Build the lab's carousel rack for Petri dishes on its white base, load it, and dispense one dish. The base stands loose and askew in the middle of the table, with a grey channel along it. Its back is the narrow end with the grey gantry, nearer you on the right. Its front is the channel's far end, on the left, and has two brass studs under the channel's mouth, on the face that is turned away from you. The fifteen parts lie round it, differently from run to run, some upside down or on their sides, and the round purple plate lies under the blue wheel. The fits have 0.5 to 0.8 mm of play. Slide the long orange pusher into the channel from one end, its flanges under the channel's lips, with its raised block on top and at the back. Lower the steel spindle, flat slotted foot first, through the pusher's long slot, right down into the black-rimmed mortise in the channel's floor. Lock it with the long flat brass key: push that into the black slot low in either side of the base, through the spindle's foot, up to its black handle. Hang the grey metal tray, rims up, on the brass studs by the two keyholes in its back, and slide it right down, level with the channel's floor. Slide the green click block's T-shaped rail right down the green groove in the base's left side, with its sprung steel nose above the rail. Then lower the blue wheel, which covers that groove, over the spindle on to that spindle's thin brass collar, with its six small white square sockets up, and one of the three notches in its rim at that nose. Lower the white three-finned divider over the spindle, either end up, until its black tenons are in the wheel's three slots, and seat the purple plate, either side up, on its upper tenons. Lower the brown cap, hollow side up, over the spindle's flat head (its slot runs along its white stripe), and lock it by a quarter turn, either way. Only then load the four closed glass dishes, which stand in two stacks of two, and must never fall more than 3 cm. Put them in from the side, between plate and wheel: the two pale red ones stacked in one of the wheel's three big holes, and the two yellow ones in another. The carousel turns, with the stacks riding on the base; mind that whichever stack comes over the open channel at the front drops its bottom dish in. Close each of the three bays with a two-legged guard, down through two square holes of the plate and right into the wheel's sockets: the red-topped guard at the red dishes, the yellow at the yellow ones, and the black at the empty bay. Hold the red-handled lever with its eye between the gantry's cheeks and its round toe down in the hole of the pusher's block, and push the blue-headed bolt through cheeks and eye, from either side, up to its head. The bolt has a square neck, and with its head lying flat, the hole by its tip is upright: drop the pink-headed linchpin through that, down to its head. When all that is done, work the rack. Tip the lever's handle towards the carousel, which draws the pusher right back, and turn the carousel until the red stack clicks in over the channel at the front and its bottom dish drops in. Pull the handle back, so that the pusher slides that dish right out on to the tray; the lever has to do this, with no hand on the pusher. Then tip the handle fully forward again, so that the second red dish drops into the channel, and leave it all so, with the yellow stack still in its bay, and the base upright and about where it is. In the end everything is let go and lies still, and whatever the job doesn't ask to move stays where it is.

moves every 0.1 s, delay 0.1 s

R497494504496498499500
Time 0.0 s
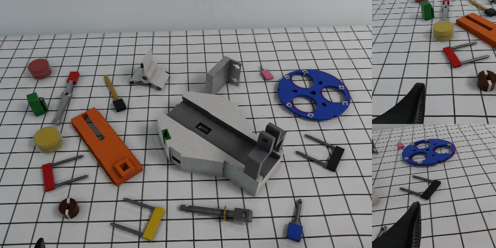C550 R584605297497529596599513499100 L432612292492537593600507506100

R494488507492495498500
R497493511487495493494
R502501513483495489494
R504508516481494486485
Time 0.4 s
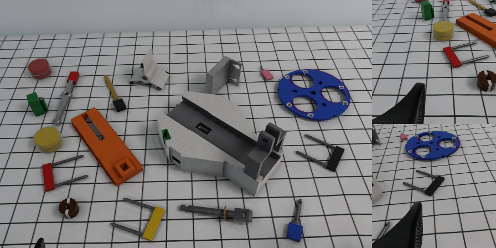C550 R583603300495541591600508502095 L432612292492537593600507506100

R502508519482491484488
R492497524486488487483
R483486528490486490488
R478479530493486493494
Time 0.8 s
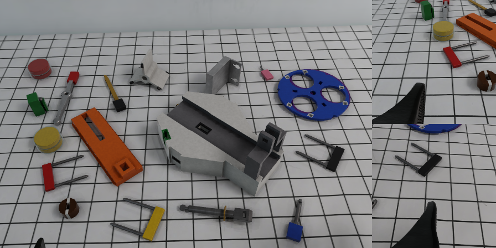C550 R581603307492557582599495512073 L432612292492537593600507506100

R475479529495487495493
R473480528496489498493
R472480527496490499500
R479486520497493499500
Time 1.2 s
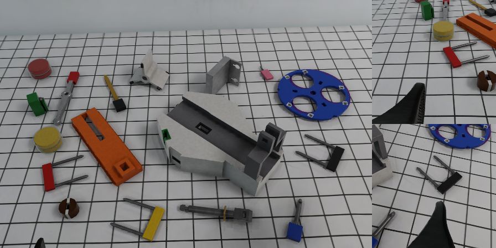C550 R574597315484560578597492525067 L432612292492537593600507506100

R477487519497493499494
R473488520496493499494
R468486523496492500500
R476489518497495500500
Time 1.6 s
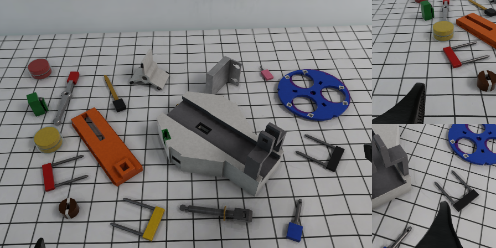C550 R563592323477564574594494535061 L432612292492537593600507506100

R475492517497495500495
R471492518496495500495
R465491522496494499500
R473493517497495499500
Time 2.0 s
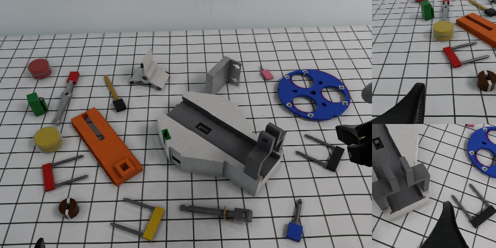C550 R553589329472567569591495541057 L432612292492537593600507506100

R472496515497496499500
R468498515496495499500
R462498518496495500500
R472498514497496500500
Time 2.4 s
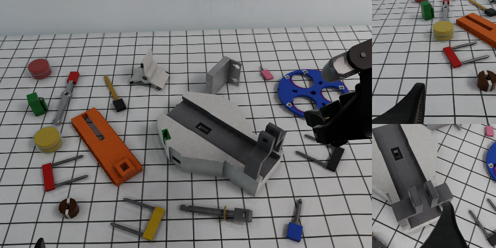C550 R544588333469569566589496546057 L432612292492537593600507506100

R471500512497497499494
R467503512496496499494
R460504514495496499500
R470504511496497499500
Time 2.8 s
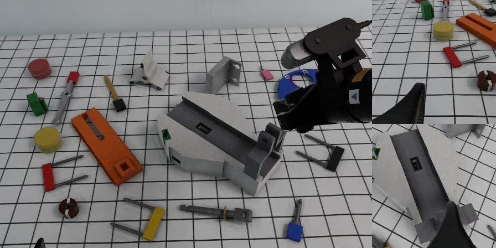C550 R531589338466572561586498551051 L432612292492537593600507506100

R470505509497498499500
R467507508497497498500
R460509509496497498500
R470507507497498498500
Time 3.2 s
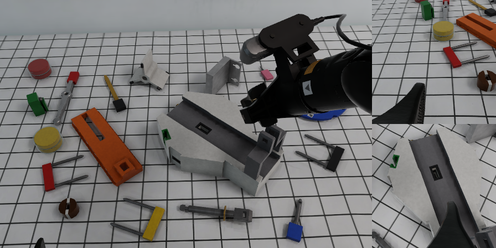C550 R520591341464575556584500554051 L432612292492537593600507506100

R470509505497498498500
R468511504497498498500
R461514505496497498500
R471512503497498498500
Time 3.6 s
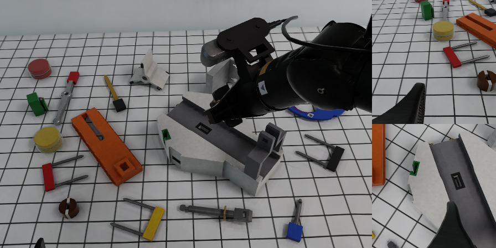C550 R509595342464577552583500556051 L432612292492537593600507506100

R472513501497498498500
R469514500497499498500
R463517500497498498500
R472514500498499498500
